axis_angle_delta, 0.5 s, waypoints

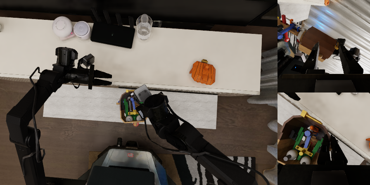R 404 -52 228, 51 37 -77, 59 -81 1, 4. L 456 91 187, -3 -97 -25, 44 -23 87, 45. Camera 384 -34 870, 5 1 -100, 8 -100 -1

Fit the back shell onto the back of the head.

right position: 0.1 0.0 -1.7; rotation: -0.76 0.64 0.09 1.0; gripper: 0.0
left position: 0.0 0.0 0.0; gripper: 4.6
